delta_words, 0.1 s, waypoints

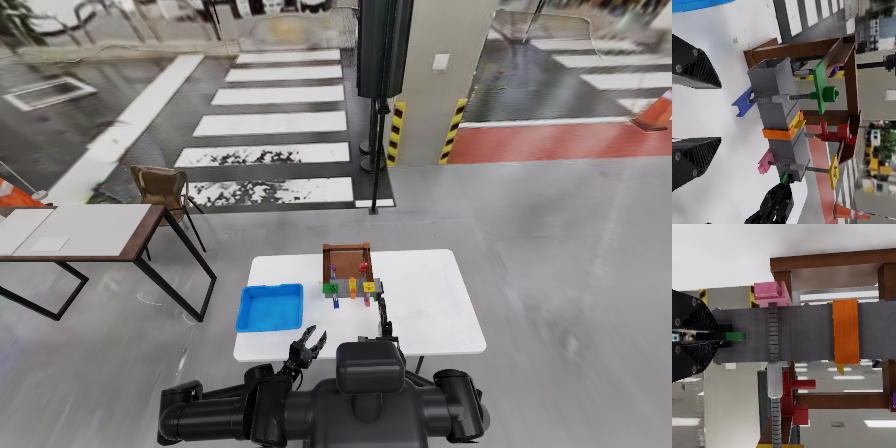R 177 1226 566, -2 1 100, 4 -100 1, 7. L -107 1170 407, 45 34 82, 88 0 -48, 44. Camera 1376, -2 76 65, 100 3 0

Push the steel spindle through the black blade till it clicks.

R tipaway 0 open 13 L left 1 up 1 near 1 tipaway 0 open 1
